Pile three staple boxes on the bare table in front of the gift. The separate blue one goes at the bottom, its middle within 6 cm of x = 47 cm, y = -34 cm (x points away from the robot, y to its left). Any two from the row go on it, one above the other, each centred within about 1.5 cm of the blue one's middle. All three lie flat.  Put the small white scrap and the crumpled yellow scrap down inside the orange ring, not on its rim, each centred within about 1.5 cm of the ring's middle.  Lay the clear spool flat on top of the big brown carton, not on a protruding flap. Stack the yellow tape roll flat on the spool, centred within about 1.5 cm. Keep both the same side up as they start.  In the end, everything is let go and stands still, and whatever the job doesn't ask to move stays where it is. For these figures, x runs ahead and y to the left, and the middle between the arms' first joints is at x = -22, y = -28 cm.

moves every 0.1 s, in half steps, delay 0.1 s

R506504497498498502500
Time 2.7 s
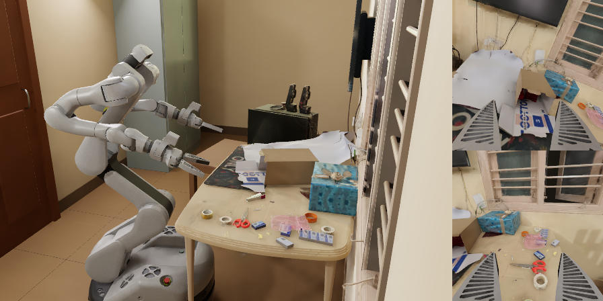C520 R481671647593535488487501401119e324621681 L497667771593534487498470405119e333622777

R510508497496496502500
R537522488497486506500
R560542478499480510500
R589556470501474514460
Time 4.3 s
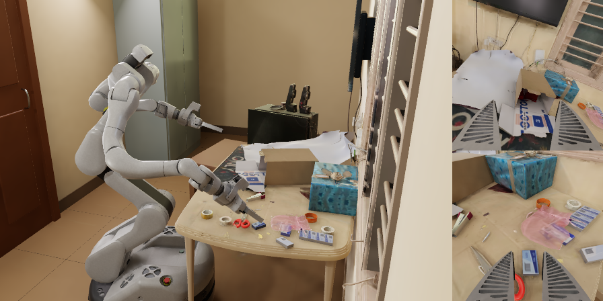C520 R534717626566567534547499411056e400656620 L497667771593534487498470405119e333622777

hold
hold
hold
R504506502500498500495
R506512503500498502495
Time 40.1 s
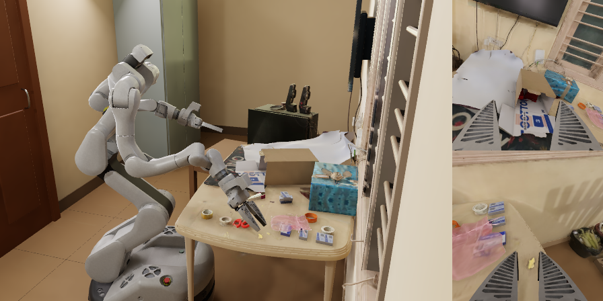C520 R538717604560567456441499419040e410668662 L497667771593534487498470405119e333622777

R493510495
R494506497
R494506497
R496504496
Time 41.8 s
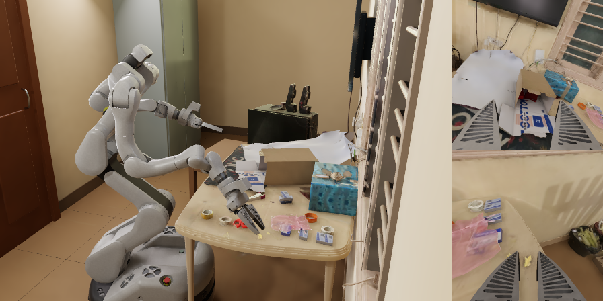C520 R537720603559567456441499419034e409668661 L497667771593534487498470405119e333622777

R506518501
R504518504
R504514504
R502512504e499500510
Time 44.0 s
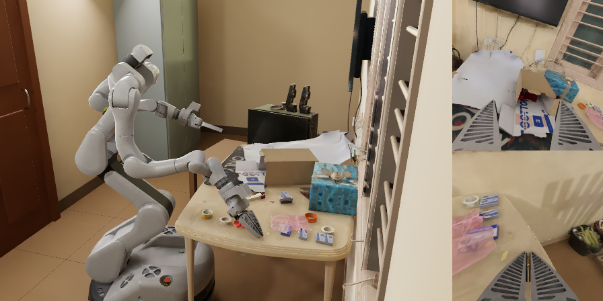C520 R537725602559567455441499420005e409668661 L497667771593534487498470405119e333622777

R503498506
R503498506
R503498506
R502498504
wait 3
R502492500
R502486500
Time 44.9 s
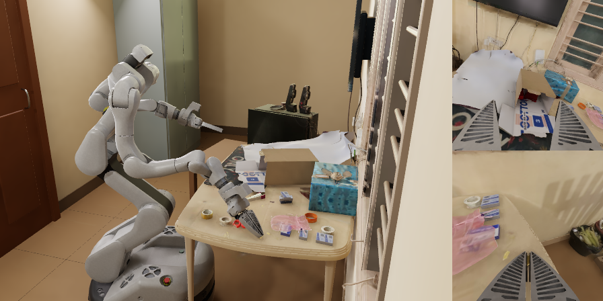C520 R538724603560567455441499419005e409668661 L497667771593534487498470405119e333622777

R513456509500496500500
R528428515500492500500
R570432537500482498500
R605448557502472500500
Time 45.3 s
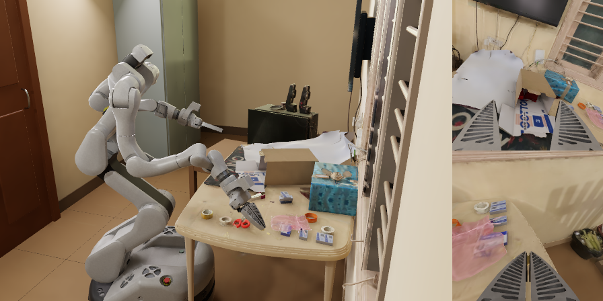C520 R544714607562567459446498416005e415667660 L497667771593534487498470405119e333622777

R622472573502466502500
R626484569500466502500
R626490567500468504500
R629486557500470504500
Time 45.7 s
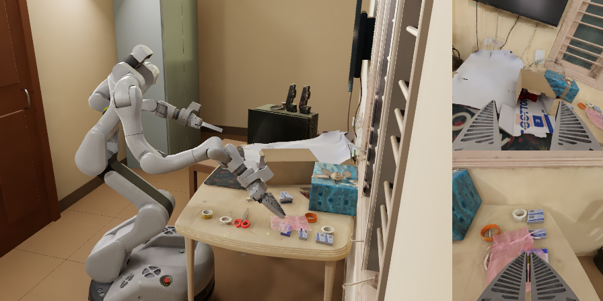C520 R567713625568569478470499405005e431660654 L497667771593534487498470405119e333622777

R629484555500468502500
R626484551500470502500
R602504533498478502500
R583520521498484500500
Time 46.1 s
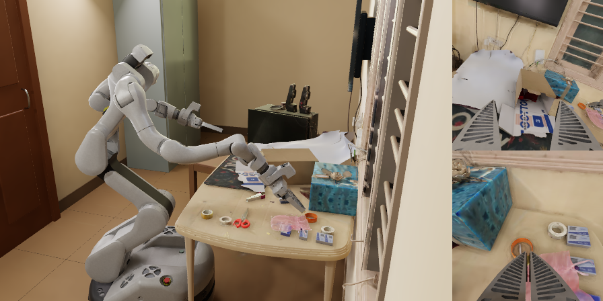C520 R589715639570572494492499400005e449648650 L497667771593534487498470405119e333622777

R545532505500492502500
R518530496
R506520495
R502512500
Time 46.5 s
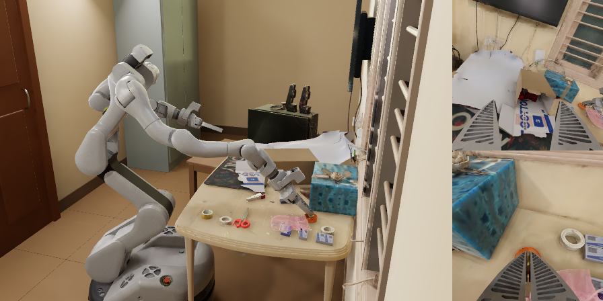C520 R594722640569572496496499400005e457641652 L497667771593534487498470405119e333622777

hold
hold
R502498498
hold
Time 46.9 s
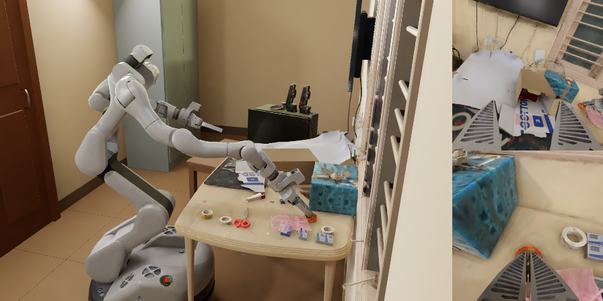C520 R595722640569572496495499400005e457641652 L497667771593534487498470405119e333622777

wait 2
R500500498500500500514
R500500500500500500511
R500500498500502500506
hold
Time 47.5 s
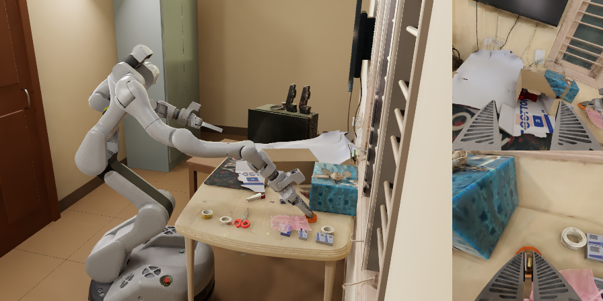C520 R595722640569572496495499400015e457641653 L497667771593534487498470405119e333622777

hold
hold
hold
hold
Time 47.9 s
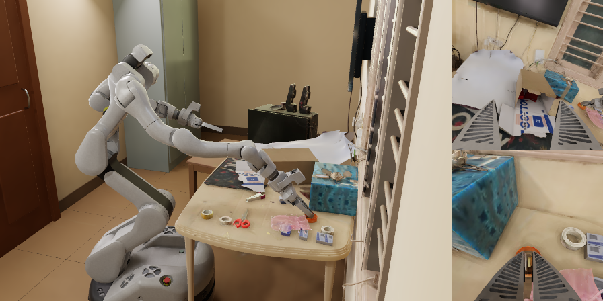C520 R595722640569572496495499400015e457641653 L497667771593534487498470405119e333622777

R500492500
R498486500
R476466501500500498500
R451448497500500496500
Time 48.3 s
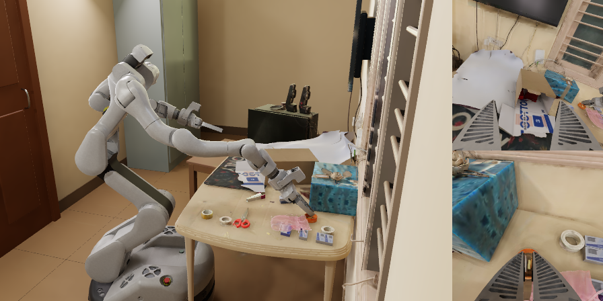C520 R594717640570571495494499400015e453644651 L497667771593534487498470405119e333622777

R407462494500500496500
R372482491500502496500
R352506492498502498540
R349518496498502500540
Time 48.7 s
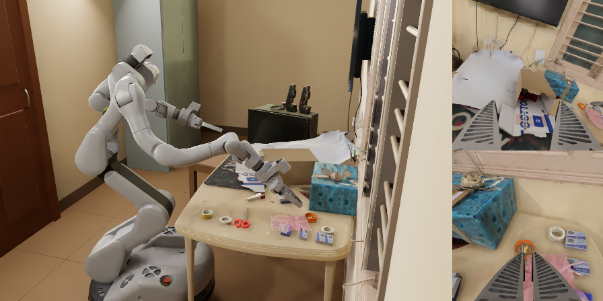C520 R575708637574567493492499400032e434657646 L497667771593534487498470405119e333622777

R349522498500502500540
R349522498500502498524
R349522498500502498513
R349518498500502500500
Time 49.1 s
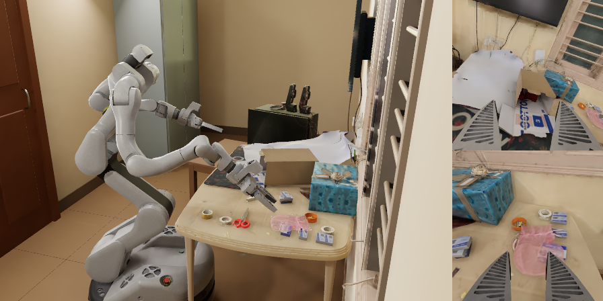C520 R547709635575565491489499401074e406666644 L497667771593534487498470405119e333622777

R351514498500502498500
R353514500500502498500e332480488
R353520502500502500500e332464492
R357524497500502500500
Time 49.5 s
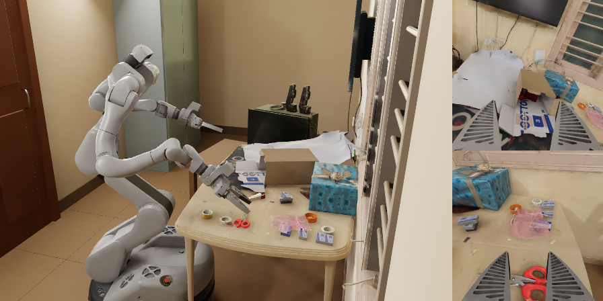C520 R519709633577563489487499401074e376664644 L497667771593534487498470405119e333622777

R381532499
R403540500500502502500
R446530502
R476522505
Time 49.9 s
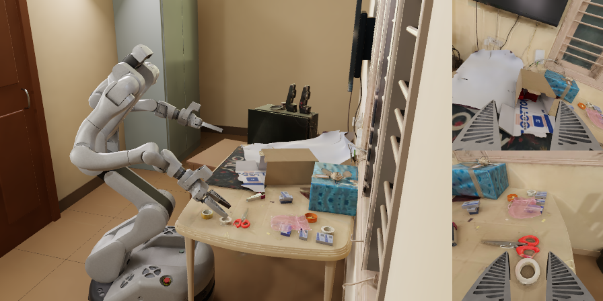C520 R501715632577562487485499401074e355656644 L497667771593534487498470405119e333622777

R493512507
R495508507
R497506506
R499504506
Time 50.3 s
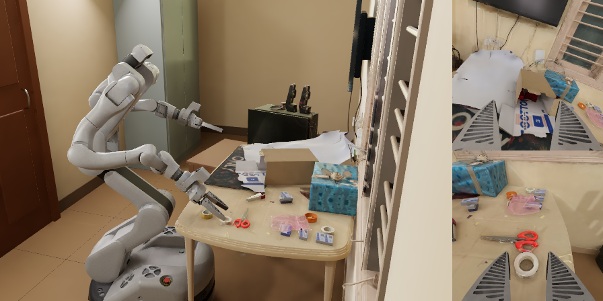C520 R501716632577562487485499401074e353655645 L497667771593534487498470405119e333622777

R499504506
R499504506
R499504506
R497504506
R499504506
R498504502
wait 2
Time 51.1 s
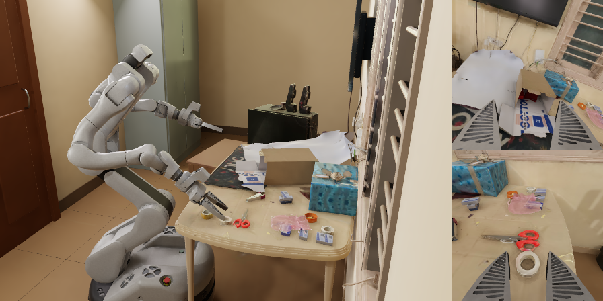C520 R501716633577563488485499401074e353655645 L497667771593534487498470405119e333622777

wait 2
R502506502500500502495
R506512501500500502495
R510518501500500500495
R510520499
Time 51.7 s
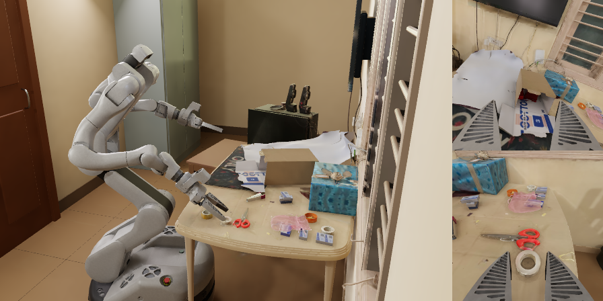C520 R501719633576563488485499401068e354656645 L497667771593534487498470405119e333622777

R510520499
R508518499
R506514499
R504510500
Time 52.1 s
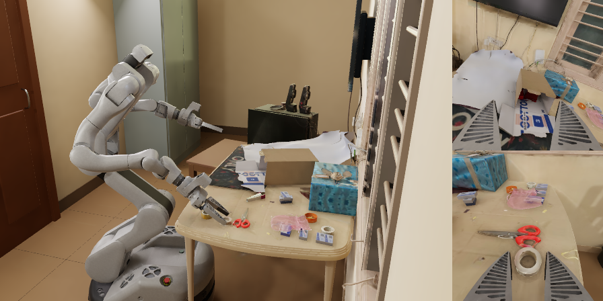C520 R502723633576563488485499401067e355656645 L497667771593534487498470405119e333622777

R504506500500500500495
R504504502500500500495
R502502502500498500491
R502502500500500500493
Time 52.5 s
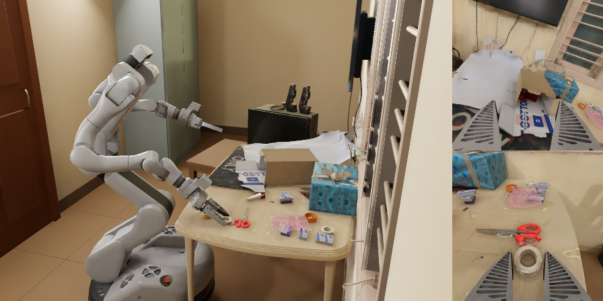C520 R502724633576564488486499401058e355657645 L497667771593534487498470405119e333622777

R504498498500500498491
R502498498500500498491
R500500500500500500491
R500502500500500502491
